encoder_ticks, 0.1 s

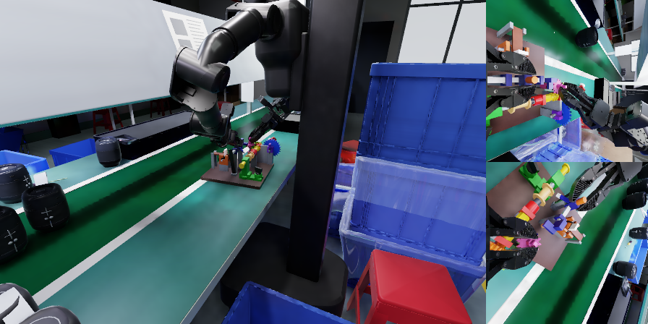R joints 12 -68 68 -136 -29 15 -39, 155 -101 146, 57 42 -71, 65 -75 7, 16. L joints -11 69 -73 -118 18 -7 -14, 167 45 166, 9 -86 -50, -99 -10 -1, 20. Camera -341 1039 533, 40 -83 -38, -90 -43 0
2181,1276,2817,496,1715,2222,1601,16,1927,2829,1221,701,2249,1973,1891,20

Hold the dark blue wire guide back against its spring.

2181,1276,2817,497,1715,2221,1602,0,1927,2829,1221,701,2249,1973,1891,0
